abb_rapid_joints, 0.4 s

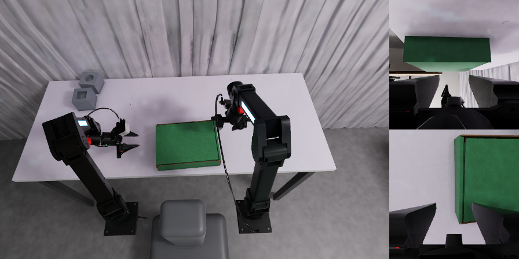R joints 7 107 78 -61 -11 5, 334 -173 153, 0 19 -98, -6 98 19, 56. L joints 23 119 63 -57 58 118, 308 225 109, 16 -87 -46, 98 17 2, 49. Camera -159 -43 1004, 50 1 -87, -1 -100 -2
T_ROB_R: MoveAbsJ [6.7,106.9,78.1,-60.6,-10.8,4.6], vmax, fine, tool0;
T_ROB_R: g_MoveTo 56.0;
T_ROB_L: MoveAbsJ [23.4,118.7,62.8,-57.5,58.1,117.5], vmax, fine, tool0;
T_ROB_L: g_MoveTo 48.7;

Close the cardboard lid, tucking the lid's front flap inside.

T_ROB_R: MoveAbsJ [6.8,106.7,78.5,-61.1,-11.2,4.0], vmax, fine, tool0;
T_ROB_R: g_MoveTo 55.3;
T_ROB_L: MoveAbsJ [25.4,118.4,65.0,-62.6,53.8,121.4], vmax, fine, tool0;
T_ROB_L: g_MoveTo 50.1;
